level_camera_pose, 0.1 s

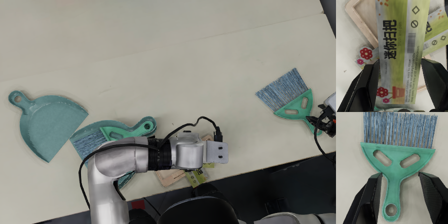R 382 883 245, -44 73 52, 77 0 64, 43. L 52 888 132, 8 100 1, -4 1 -100, 47. Camera 937, 0 96 27, 100 0 0
R595721311456573552577500564043 L513722283508600501496501400047

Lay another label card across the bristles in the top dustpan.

L513722282508600499495499400040
